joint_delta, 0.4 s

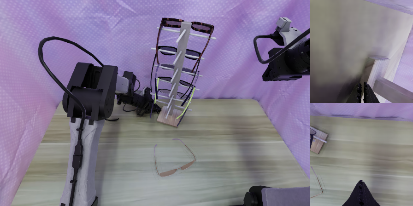R joints -13 77 99 -83 -7 -12, 280 -270 320, 49 2 -87, 1 -100 -2, 0. L joints -12 138 91 -26 57 -27, 433 -6 13, -2 -85 -53, 11 -52 84, 6. Camera -50 71 587, 67 -8 -74, -7 -100 4

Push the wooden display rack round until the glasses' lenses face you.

L488495516489504501501
